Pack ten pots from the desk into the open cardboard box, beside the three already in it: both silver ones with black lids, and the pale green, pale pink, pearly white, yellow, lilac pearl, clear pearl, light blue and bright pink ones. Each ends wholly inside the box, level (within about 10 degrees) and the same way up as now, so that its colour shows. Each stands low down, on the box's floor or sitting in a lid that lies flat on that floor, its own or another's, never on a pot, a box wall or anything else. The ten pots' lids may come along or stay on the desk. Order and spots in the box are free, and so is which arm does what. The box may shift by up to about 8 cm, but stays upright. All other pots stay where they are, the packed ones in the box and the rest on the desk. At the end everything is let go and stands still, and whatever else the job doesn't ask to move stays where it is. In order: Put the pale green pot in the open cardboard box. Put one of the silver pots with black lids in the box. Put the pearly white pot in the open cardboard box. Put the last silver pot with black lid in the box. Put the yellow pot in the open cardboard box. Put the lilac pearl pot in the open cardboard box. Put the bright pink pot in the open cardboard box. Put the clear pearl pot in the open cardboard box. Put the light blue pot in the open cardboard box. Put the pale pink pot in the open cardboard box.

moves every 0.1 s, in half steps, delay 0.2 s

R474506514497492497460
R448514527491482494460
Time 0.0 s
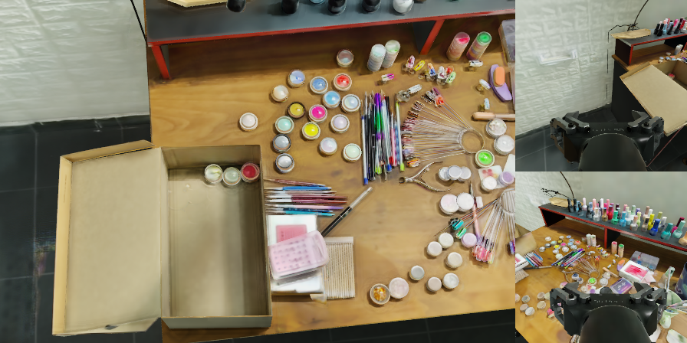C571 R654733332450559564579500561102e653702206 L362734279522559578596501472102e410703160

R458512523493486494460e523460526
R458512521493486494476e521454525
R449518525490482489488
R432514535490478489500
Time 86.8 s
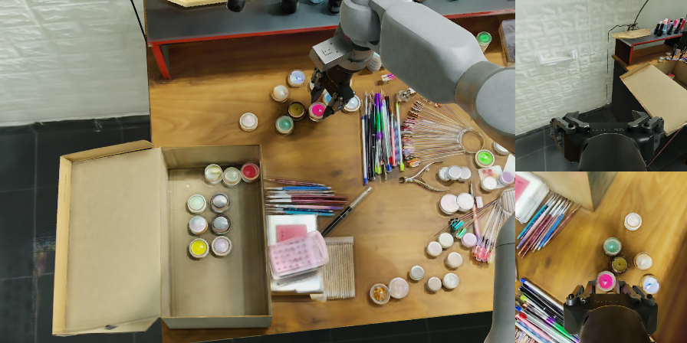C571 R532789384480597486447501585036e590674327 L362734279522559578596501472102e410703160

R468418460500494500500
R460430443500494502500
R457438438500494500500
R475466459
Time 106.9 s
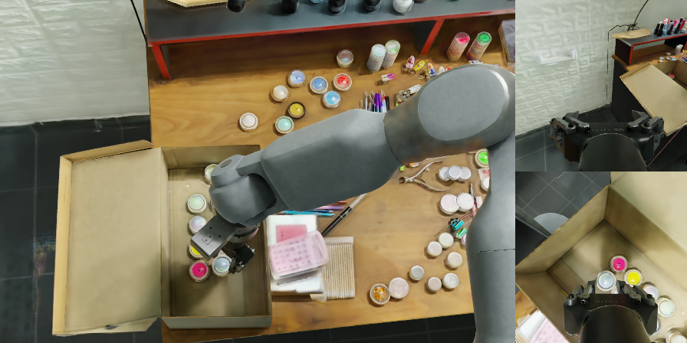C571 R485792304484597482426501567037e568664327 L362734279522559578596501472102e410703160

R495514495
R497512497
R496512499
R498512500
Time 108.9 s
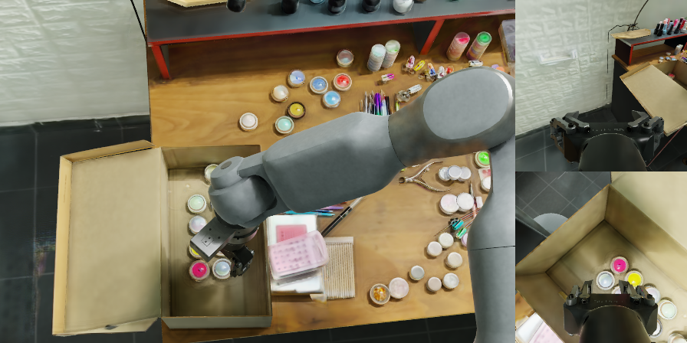C571 R485784304483597481427501568048e574663327 L362734279522559578596501472102e410703160

R524402545502532500500
R533430553500534500500
R532452555500532500500
R527472541500524500500e525452479
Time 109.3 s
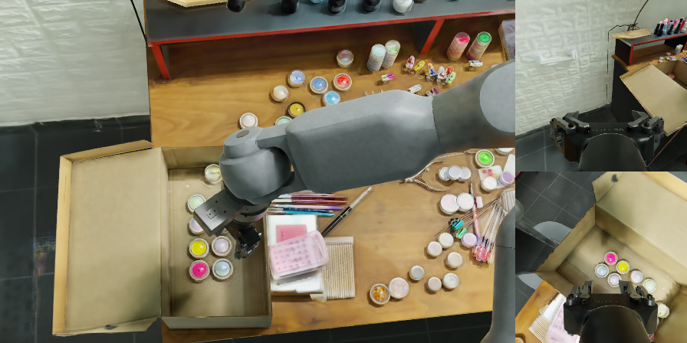C571 R489768311481597485440500580048e582653324 L362734279522559578596501472102e410703160

R526478545501526502500e520446478
R538482558502530499500
R531490542500522498500
R526492545500524500500
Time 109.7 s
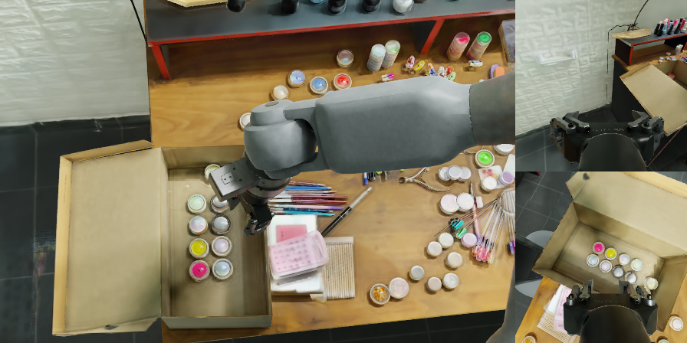C571 R496763322478597490460500591048e590647321 L362734279522559578596501472102e410703160

R533494553500534500500e519468482
R525496541502524500500e501456480
R527496543502520499500
R532498549500530500500
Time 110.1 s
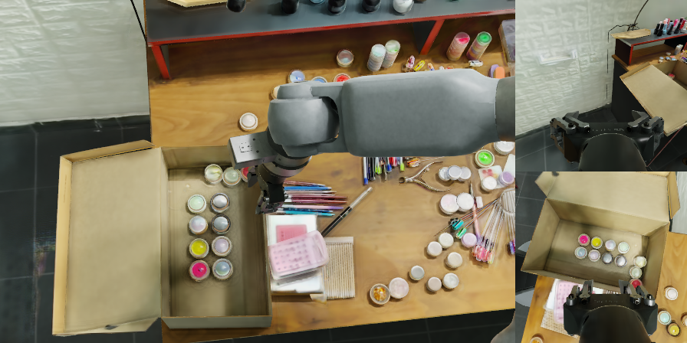C571 R501762330476597494476500597048e595644319 L362734279522559578596501472102e410703160

R541502563500540500500e520484486
R540504559500540500500e508476485
R539502563502536499500
R537502560500538500500
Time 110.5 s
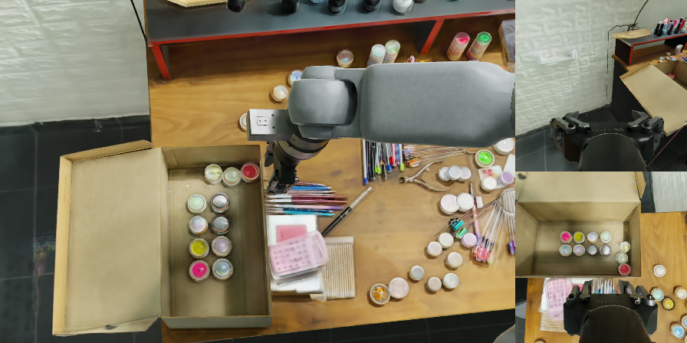C571 R508762342475597500504501600048e597641316 L362734279522559578596501472102e410703160

R537506560500540500500e504488493
R540508559500538498500e496482493
R537506562502536499500
R535508562502538500500
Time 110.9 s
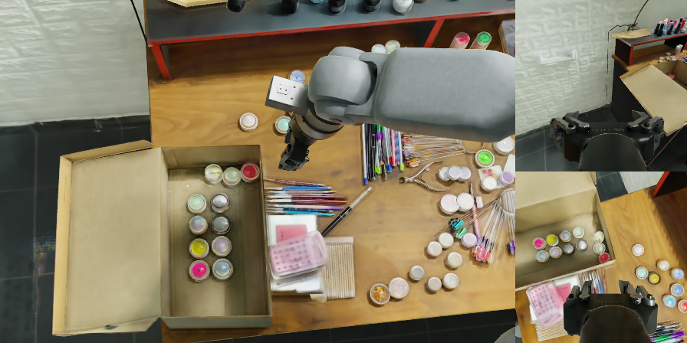C571 R515763352477597506528501596048e598639315 L362734279522559578596501472102e410703160

R540514559500538500500e486488497
R542518557500538500500e474482498
R540514567504538499500
R538516566502538499500
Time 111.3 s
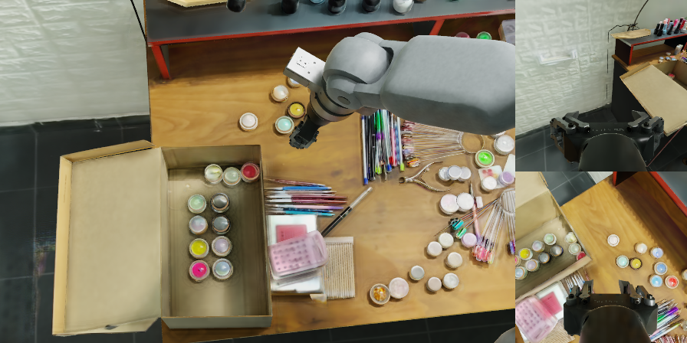C571 R522766363479597512554501584048e597638315 L362734279522559578596501472102e410703160

R537522562502538500500e468498507
R537526562502536500500e459496507
R529514544502522499500
R526518545502522499500
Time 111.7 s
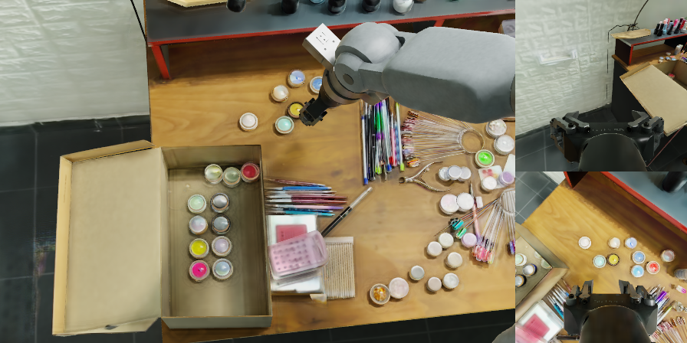C571 R529770375483597517575501567048e593638316 L362734279522559578596501472102e410703160

R529530550500528500500
R525528543500522500500e478516513
R523532540502522500500e480522514
R522536544502524500500
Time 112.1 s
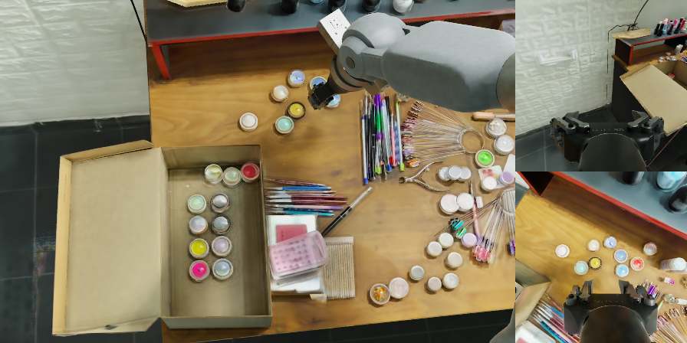C571 R535775385487597520585501552048e589642319 L362734279522559578596501472102e410703160

R528542539500524498500
R516526528502514499500
R506524518502508500500e512530511
R505526512502508500500e518534510
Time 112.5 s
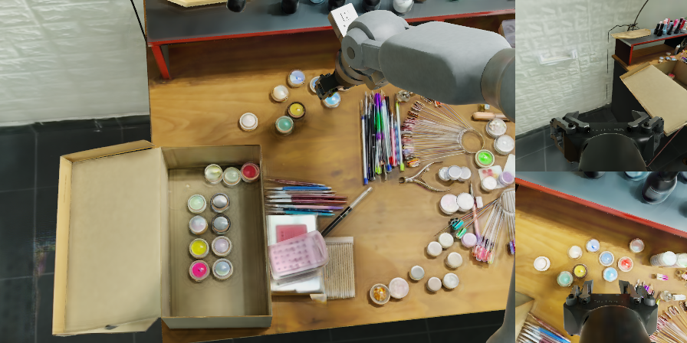C571 R539782391490597522591500541048e588648322 L362734279522559578596501472102e410703160

R503530507500508502500
R498522508
R502516509502504500500
R501512506
